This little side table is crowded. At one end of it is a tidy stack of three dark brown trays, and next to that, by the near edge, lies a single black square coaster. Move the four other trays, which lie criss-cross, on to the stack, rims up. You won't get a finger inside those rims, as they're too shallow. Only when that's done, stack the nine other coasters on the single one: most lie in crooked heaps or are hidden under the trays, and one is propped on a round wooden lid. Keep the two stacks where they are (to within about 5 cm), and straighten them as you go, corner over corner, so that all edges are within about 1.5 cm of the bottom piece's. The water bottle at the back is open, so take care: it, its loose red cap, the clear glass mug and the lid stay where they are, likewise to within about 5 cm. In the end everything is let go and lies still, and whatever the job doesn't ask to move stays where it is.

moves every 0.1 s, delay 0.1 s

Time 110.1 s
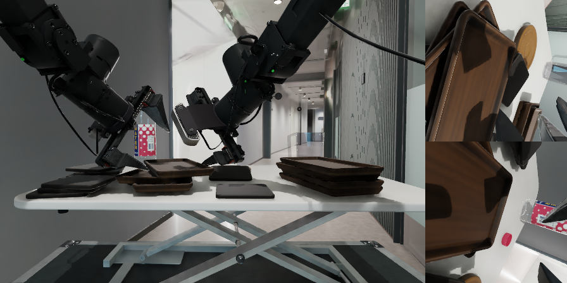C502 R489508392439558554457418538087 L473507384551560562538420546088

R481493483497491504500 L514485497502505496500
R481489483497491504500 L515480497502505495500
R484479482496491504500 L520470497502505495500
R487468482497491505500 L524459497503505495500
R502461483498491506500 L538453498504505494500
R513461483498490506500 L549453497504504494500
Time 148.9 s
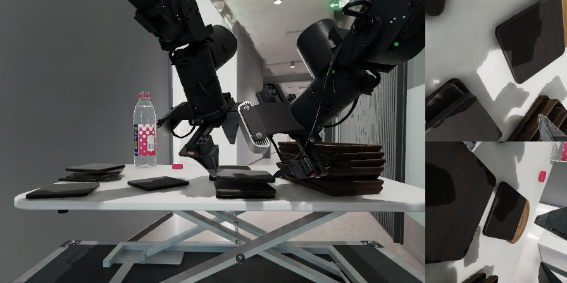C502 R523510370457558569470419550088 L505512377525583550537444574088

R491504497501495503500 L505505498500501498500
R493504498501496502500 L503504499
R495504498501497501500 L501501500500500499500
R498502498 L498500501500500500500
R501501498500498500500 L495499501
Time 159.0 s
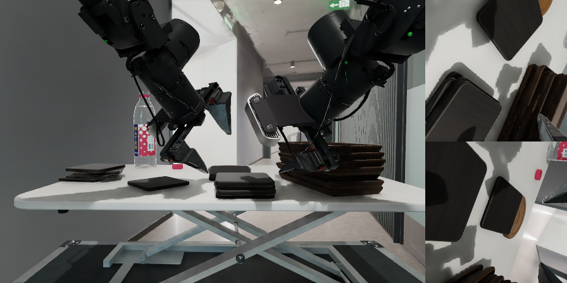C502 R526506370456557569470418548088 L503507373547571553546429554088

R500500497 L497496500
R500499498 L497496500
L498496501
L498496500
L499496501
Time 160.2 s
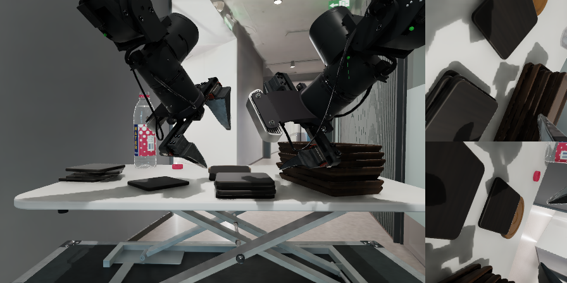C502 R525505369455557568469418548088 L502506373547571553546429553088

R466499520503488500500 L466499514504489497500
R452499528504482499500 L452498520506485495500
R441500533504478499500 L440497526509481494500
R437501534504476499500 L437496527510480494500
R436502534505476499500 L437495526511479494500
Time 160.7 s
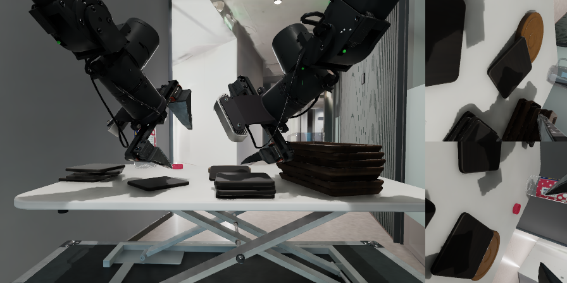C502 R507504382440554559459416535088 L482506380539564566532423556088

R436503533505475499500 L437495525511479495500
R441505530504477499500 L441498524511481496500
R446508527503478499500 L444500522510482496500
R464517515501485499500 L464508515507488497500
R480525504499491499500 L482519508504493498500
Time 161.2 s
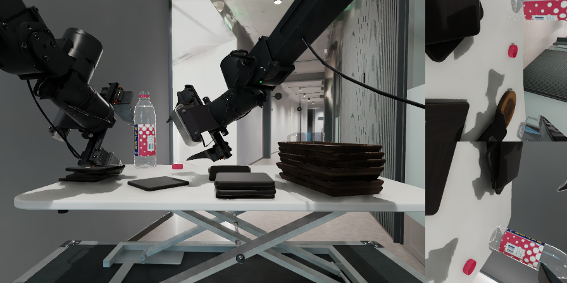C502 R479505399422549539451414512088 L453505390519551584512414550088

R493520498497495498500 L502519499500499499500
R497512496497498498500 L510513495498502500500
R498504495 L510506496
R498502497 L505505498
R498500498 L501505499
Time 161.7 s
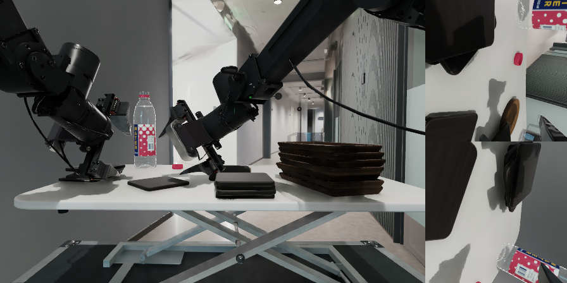C502 R477513398422553533448415512088 L453510390519550584511414549088

R499498500 L500505499
L500505499
L500505499
L500504499
L500502499
hold
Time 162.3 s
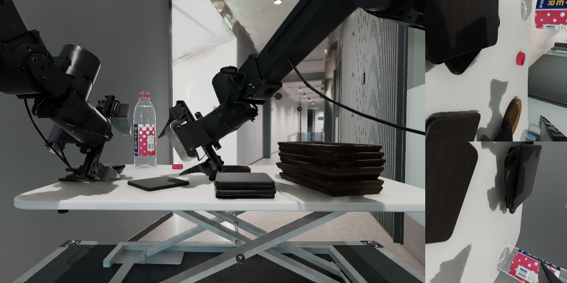C502 R476513398422553533448415512088 L453511390519551584511414550088

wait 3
R500502498498500500500 L504503498499500500500
R501504497497499499500 L507505496498501500500
R502508494495499498500 L512509491495503501500
R503512491493499497500 L514512488493504502500
R505515490493500497500 L515513487493504502500
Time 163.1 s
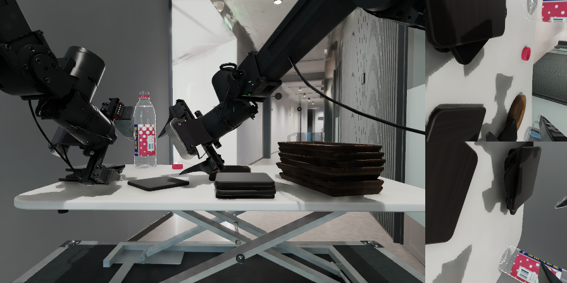C502 R477513397422555531447416515088 L456513388520554582512416553088

R505514491493500497500 L513510489494504502500
R503510494495500498500 L512506492497503501500
R501504496 L513504492498504501500
R497504495498499499500 L520504490498505500500
R494504493 L523504489498506500500
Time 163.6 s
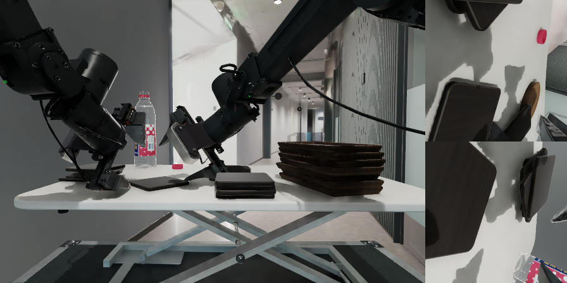C502 R478516394424559527444419520088 L463515384523558578516419556088

R492503490497497500500 L517500493499505499500
R492503490496497502500 L508497498500503498500
R491502488496496502500 L509495499500504497500
R489502486495495503500 L510492500501504497500
R488498486495495503500 L511487500501504496500
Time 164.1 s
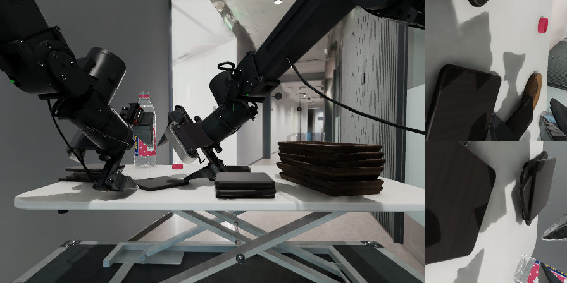C502 R477516393424560526444420520088 L466515383524558578518419555088

R487494485495495503500 L511483500501504496500
R488486482495494504500 L515472500502504496500
R489479479495493504500 L518463501504505495500
R500471476495495505500 L527457497504505495500
R509467474496495505500 L535454494504505495500
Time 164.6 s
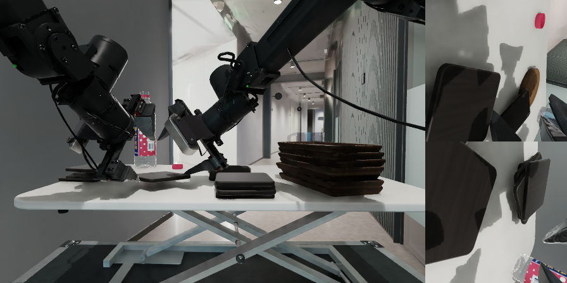C502 R478512392425561526443421522088 L468510381525560576519420557088

R522472469496504505500 L545460490504513495500
R530478464497511505500 L550468487504521495500
R534483463498522506500 L554477485504530494500
R536484467501529506500 L557481484504536494500
R536486472502530506500 L559486483503537494500
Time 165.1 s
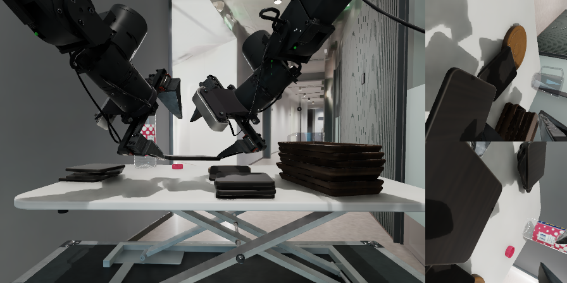C502 R498503381435562543450422537088 L483500377542558570529419550088

R534488475502528506500 L558492480501535496500
R532493480502519505500 L554497478500526497500
R531496483502512504500 L549500476500518497500
R521503490502505504500 L538505480500511497500
R511508495503501504500 L528508485500508497500
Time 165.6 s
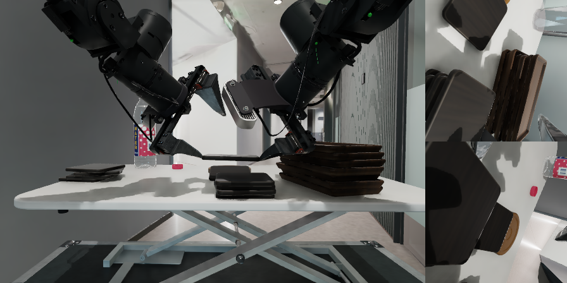C502 R518502370455562565466421551088 L502501372563557553543418538088

R499510499502498504500 L517507492501505497500
R494508500502497504500 L512506494501504497500
R492507500501497503500 L508503496501503497500
R492508498501497503500 L507502497501503497500
R495507499500498502500 L506501498500502498500
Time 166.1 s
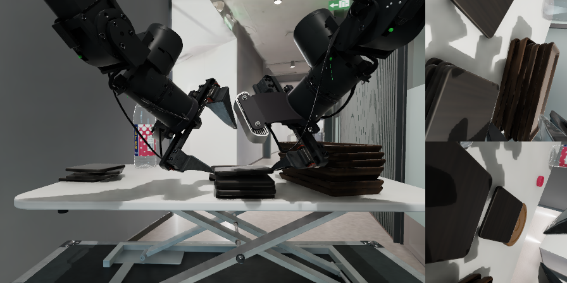C502 R521507370456560567468420551088 L505507370564557551544418536088

R496507499 L505502499
R499506500500499500500 L502500499500501499500
R501506500 L500500500
R503504499 L497499500
R506503499500500500500 L494497500501500500500
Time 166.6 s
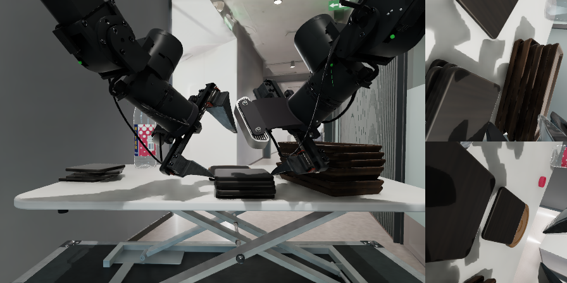C502 R522508369456560567468420550088 L505508370564557551544418537088

R509499500 L492493501
R510494500 L491488501
R508490499 L493482501
R505487499 L496480500
R502491499 L498486499
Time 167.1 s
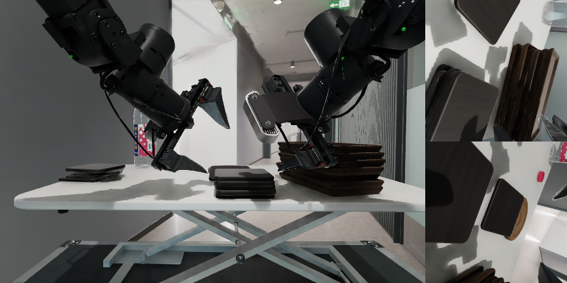C502 R525506369456560567468420550088 L502506370563558552544418537088

R501498500 L500490499
R501503499 L500495499
R501503500 L501495499
R501503500 L501495499
R501503500 L501495500
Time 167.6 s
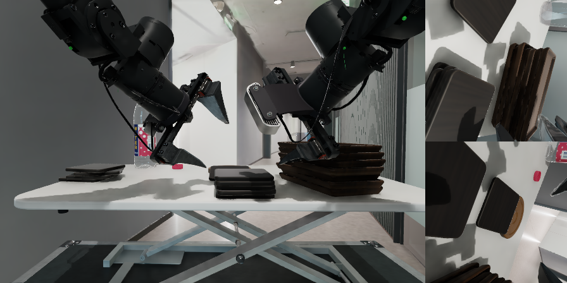C502 R525503369456560567468420550088 L502504370563558552544418537088

R500502500 L500496500
R500502500 L500497500
R500502500
hold
hold
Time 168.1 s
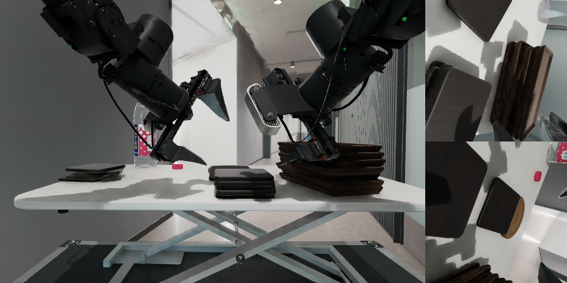C502 R525504369456560567468420550088 L502503370564557551544418536088

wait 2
R499500507501502500500 L499499508500501499500
R497500515501503501500 L497499516501502499500
R495498534504507502500 L493501535504504498500
R493496550506510504500 L491506549505505498500
R495495561508513504500 L491505561507506498500
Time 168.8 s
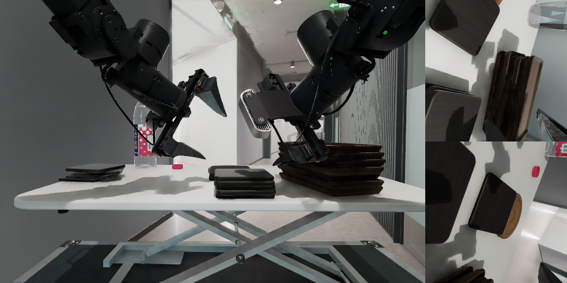C502 R524505378458558570471418550088 L500501379567553551543415532088

R498495565509515505500 L494503565508507498500
R501495565509515505500 L498504564508508497500
R503495564509515504500 L500506562507508497500
R505501549507512503500 L502512546504506498500
R506507534505509503500 L503519530502505499500
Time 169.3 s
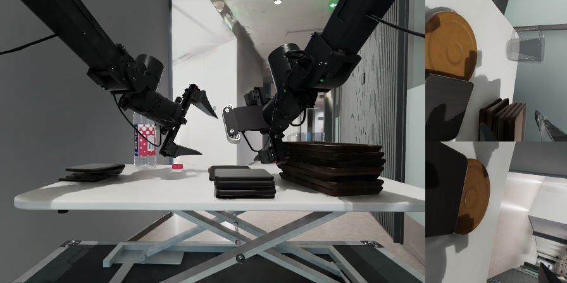C502 R522505407470546584484411543088 L498501411574542552540410516088

R505509516501506501500 L506520509498504500500
R503507504499503500500 L506518495495503501500
L504510493496501501500
L504505496
L503503498
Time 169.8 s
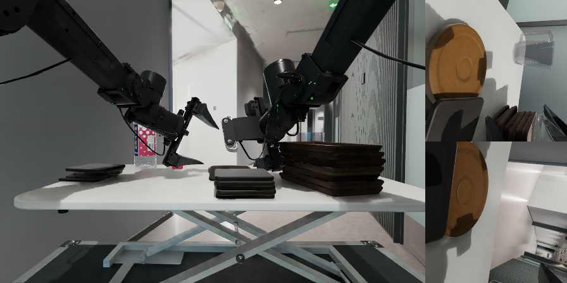C502 R523509412475545586487411543088 L499507415576544548541410517088

L502502499
L501502499
L501502499
L501502499
hold
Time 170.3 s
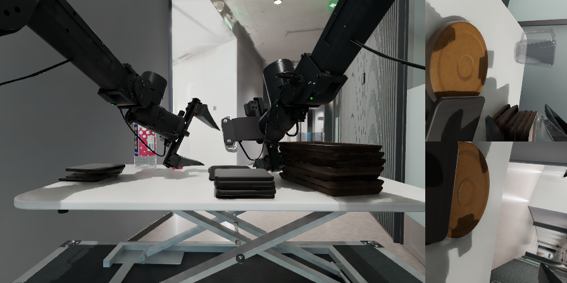C502 R523510412474545585487411544088 L499508415576544548541411517088

hold
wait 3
R500498501 L500498502
R500497501 L500496503501500500500
R500501499498500500500 L501502498498501501500
R499506496497500499500 L502512492494501502500
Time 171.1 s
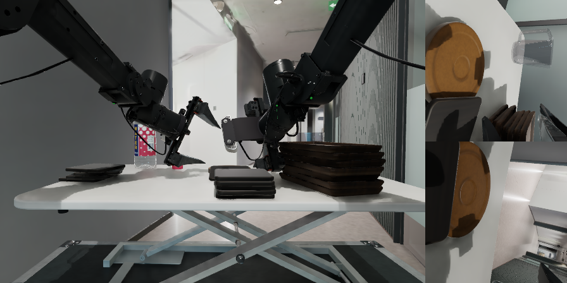C502 R523510412475546585487411544088 L500507415576544548541410516088

R499509494495500498500 L502519488491501503500
R498510493495499498500 L502519487490501503500
R498507495496499499500 L503515489492501503500
R498503497 L504511491495502502500
R494501497499499499500 L508507492497502501500
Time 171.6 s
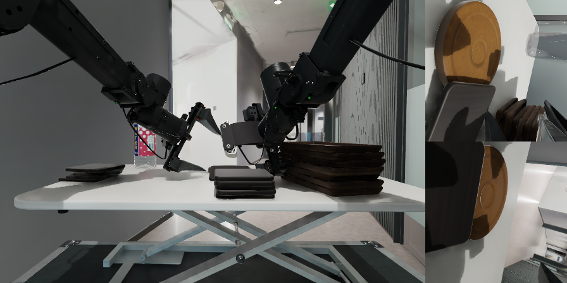C502 R523514410476552582485415550088 L501511411575551542544414525088

R490500496499498500500 L511505491498503501500
R489499496500497501500 L510503492498503500500
R490496498501497502500 L508502493498503498500
R489494499501496503500 L508500493498503498500
R486493498501495504500 L509498493499504497500
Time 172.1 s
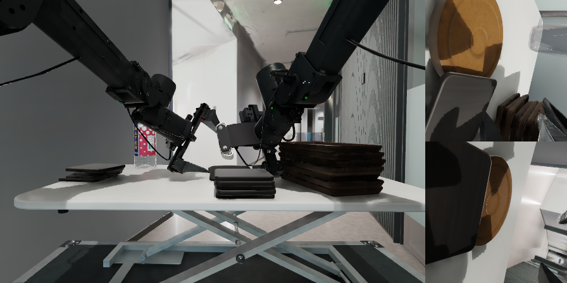C502 R521515408475553581484415551088 L503512409576552540545414525088

R485489498501495504500 L510493492499504497500
R484484497501494504500 L511489491499505497500
R482474494501493505500 L513479487499505497500
R480466492502493505500 L515469483499506496500
R482463481502492505500 L516462473499505497500
R483465470501492505500 L517464463498503498500
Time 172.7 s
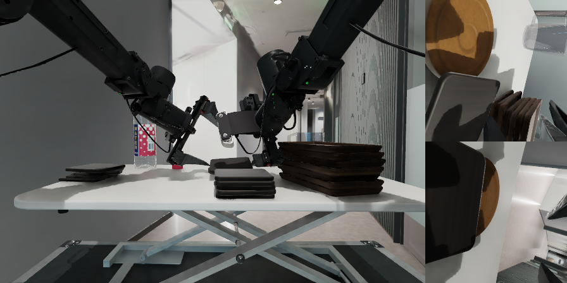C502 R521507407475553581484415550088 L503506407576551540545414526088

R484475455499486504500 L519475452495495503500
R484483446498480503500 L521483448493487506500
R483491445497476502500 L520491451492483507500
R482494448497475502500 L517495457492482506500
R482499450498479502500 L512499460493486504500
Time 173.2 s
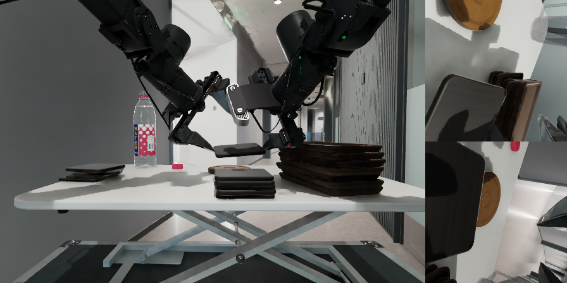C502 R523499388465555576476417550088 L506499388560564549548423542088

R485502451498483502500 L509502460494490502500
R487506464500488503500 L508506469496495499500
R488508477501492503500 L507509479
R488509488502494504500 L507509490
R488507494502495503500 L508507496501502498500
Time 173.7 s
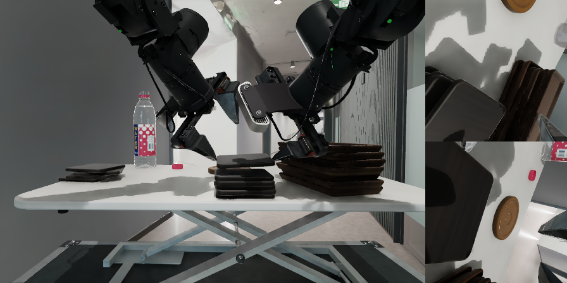C502 R523503371457558569469419550088 L506504375548570552546429553088

R490504499502495503500 L508504499501502498500
R490505499501496503500 L507506498
R492507498500496502500 L506509497500502499500
R494506499500497501500 L504509498
R497505499 L501508499499501500500
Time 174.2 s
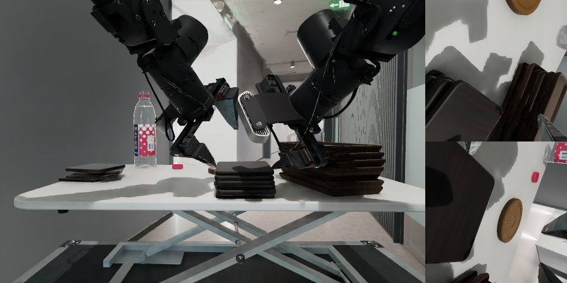C502 R522506371456557569470418549088 L506506375548569554545428553088

R499503500500498500500 L498507499499500501500
R502502500 L495505500
R505501500 L493504500
R508498499 L491499501
R508495498 L490495501
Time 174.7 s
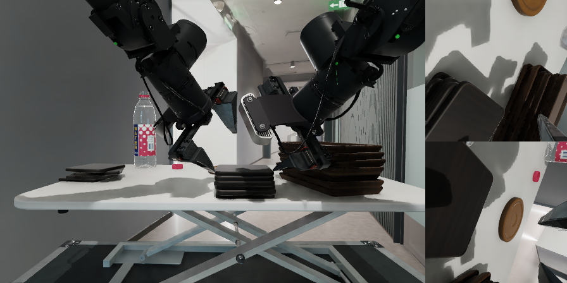C502 R524506371456557569470418549088 L505507375548570553545429553088

R505490498 L492488500
R503487498 L494485498
R500490499 L497490498
R500496500 L499496499
L499502499
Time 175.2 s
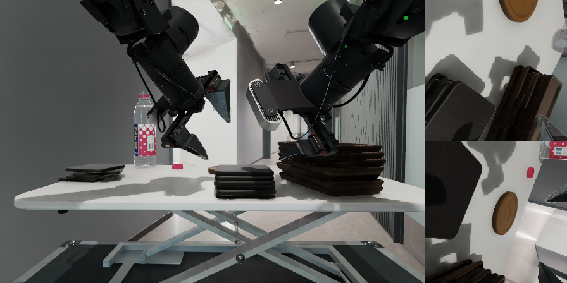C502 R526501371456557569470418548088 L502502375548569554545428553088

L499502499
L499502499
L499502499
hold
hold
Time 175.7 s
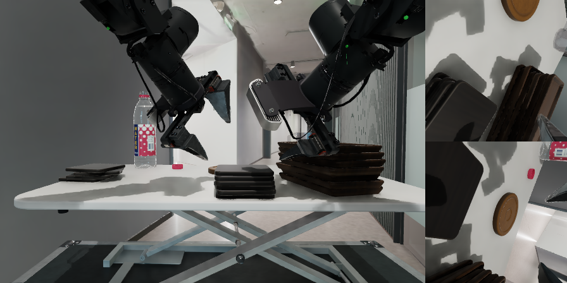C502 R526501371455557569469418548088 L502502375548570553546429553088

hold
hold
L493501503
L487501507500499501500
L469501515499498501500
L457500520499497501500
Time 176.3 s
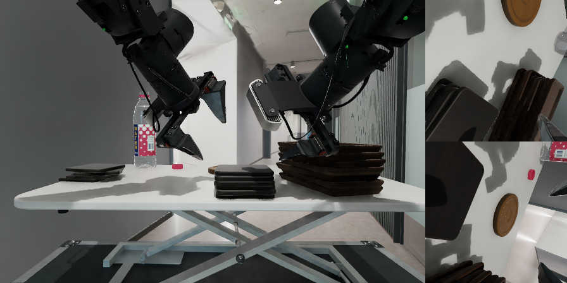C502 R526502371455557568469418548088 L499503377547571553546429554088

L445499527499496501500
L441497529500497501500
L440498529500498501500
L439502528499498501500
L440505527498498501500
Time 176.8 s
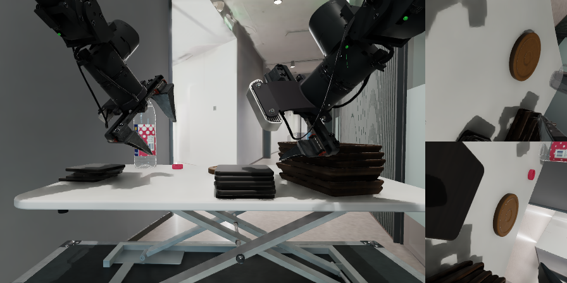C502 R526502371455557568469418548088 L472501391542571556542430557088

L441504527498498501500
L441503527498498501500
L441504526498498501500
L440504526498498500500
L441504527498498500500
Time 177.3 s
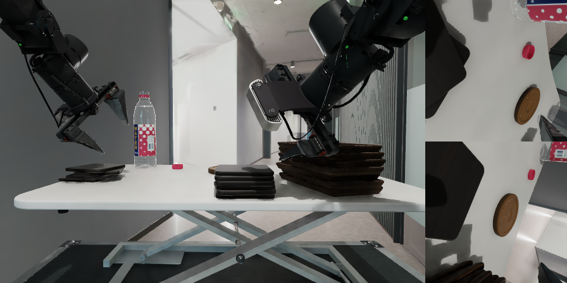C502 R526502371455557568469418548088 L442502405538573557540431561088

L447506524498498500500
L453508520497498500500
L471512511
L486515504
L499511501
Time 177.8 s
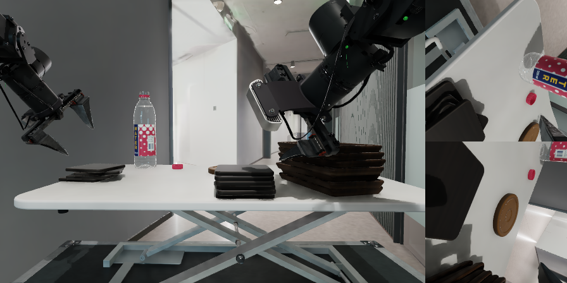C502 R526502371455557568469418548088 L418505416535574558537433564088

L502505500
L502501500
hold
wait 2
L501505500
L501509500
